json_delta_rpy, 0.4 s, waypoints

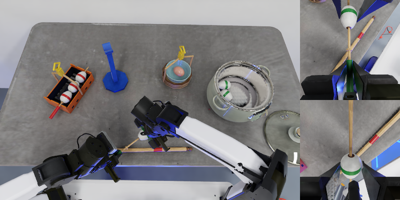R 222 2 142, 15 23 -96, -77 -59 -26, 41. L 152 96 132, 38 -49 -78, -80 -61 0, 12. Camera -6 -1 852, 45 -1 -89, 1 -100 2

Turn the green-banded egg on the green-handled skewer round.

{"right": {"position": {"x": 78.4, "y": -110.2, "z": 10.7}, "rotation": {"roll": -0.2, "pitch": -0.1, "yaw": 0.7}, "grip": 0.38}, "left": {"position": {"x": -1.2, "y": -0.9, "z": 0.0}, "rotation": {"roll": -0.2, "pitch": 0.3, "yaw": -0.4}, "grip": 0.00}}
